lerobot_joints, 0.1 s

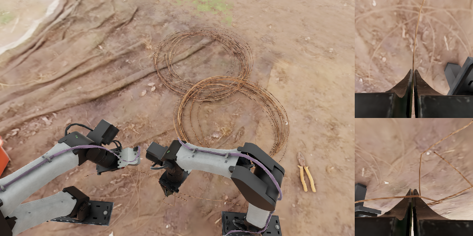R joints 65 106 68 -55 -7 97, 85 0 357, -13 1 -99, -53 -84 6, 1. L joints -27 61 38 -54 14 51, 148 217 390, 8 -32 -94, -98 -18 -2, 2. Camera -102 -26 1157, 55 2 -84, 7 -100 3
{"right_j1.pos": 64.8, "right_j2.pos": 106.0, "right_j3.pos": 68.5, "right_j4.pos": -55.2, "right_j5.pos": -7.2, "right_j6.pos": 97.0, "right_grip.pos": 1, "left_j1.pos": -27.1, "left_j2.pos": 61.0, "left_j3.pos": 38.2, "left_j4.pos": -54.2, "left_j5.pos": 14.2, "left_j6.pos": 51.1, "left_grip.pos": 2}

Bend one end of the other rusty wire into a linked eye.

{"right_j1.pos": 63.4, "right_j2.pos": 104.4, "right_j3.pos": 68.3, "right_j4.pos": -53.0, "right_j5.pos": -5.5, "right_j6.pos": 103.6, "right_grip.pos": 0, "left_j1.pos": -27.1, "left_j2.pos": 59.1, "left_j3.pos": 36.1, "left_j4.pos": -53.6, "left_j5.pos": 13.6, "left_j6.pos": 46.0, "left_grip.pos": 0}
